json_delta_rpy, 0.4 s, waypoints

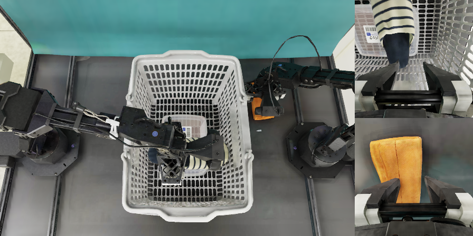R 188 -273 29, 0 -1 -100, -1 100 -1, 41. L -85 29 228, 0 -7 -100, -100 1 0, 46. Camera -239 21 953, 35 0 -94, 1 -100 0

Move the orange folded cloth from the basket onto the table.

{"right": {"position": {"x": -0.5, "y": -0.3, "z": 14.6}, "rotation": {"roll": 0.1, "pitch": -0.1, "yaw": 0.0}, "grip": 0.66}, "left": {"position": {"x": 7.0, "y": -21.5, "z": -36.6}, "rotation": {"roll": 2.0, "pitch": 0.5, "yaw": -1.3}, "grip": 0.71}}
